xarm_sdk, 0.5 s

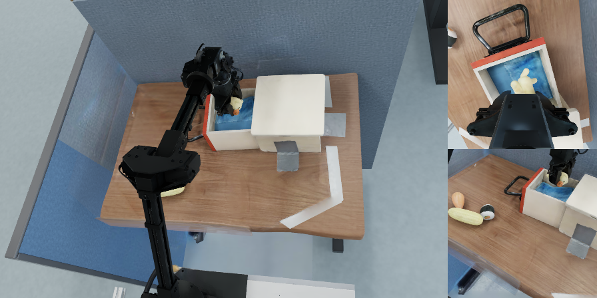R 427 -28 109, -1 1 -100, 97 -24 -1, 37. Camera 12 -249 767, 40 29 -87, 17 -96 -24
arm.set_servo_cartesian([427.1, -28.3, 109.4, -179.5, -0.2, 76.3])
arm.set_gripper_position(554)

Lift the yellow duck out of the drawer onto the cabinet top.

arm.set_servo_cartesian([437.4, -117.9, 129.4, -180.2, -0.4, 49.8])
arm.set_gripper_position(0)
